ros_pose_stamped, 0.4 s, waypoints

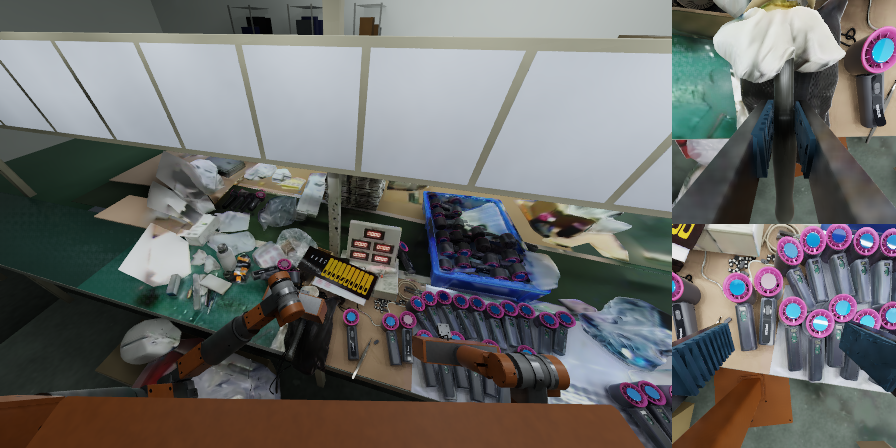R 312 -265 161, 47 -3 -88, -7 -100 0, 88. L 404 105 134, 23 -6 -97, -27 -96 -1, 15. Base. Camera 57 -1 821, 75 1 -66, 1 -100 0
right_pose: {position: {x: 0.3116, y: -0.2651, z: 0.1611}, orientation: {x: 0.970, y: -0.037, z: 0.242, w: 0.007}}
right_gripper: {position: 0.0880}
left_pose: {position: {x: 0.4043, y: 0.1053, z: 0.1339}, orientation: {x: 0.983, y: -0.136, z: 0.120, w: 0.014}}
left_gripper: {position: 0.0154}
base: {forward: 0.0000, left: 0.0000, turn_left: 0.000}

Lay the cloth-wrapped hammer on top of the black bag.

right_pose: {position: {x: 0.3116, y: -0.2645, z: 0.1614}, orientation: {x: 0.970, y: -0.035, z: 0.241, w: 0.006}}
left_pose: {position: {x: 0.4045, y: 0.0853, z: 0.1299}, orientation: {x: 0.986, y: -0.113, z: 0.121, w: 0.014}}
left_gripper: {position: 0.0000}
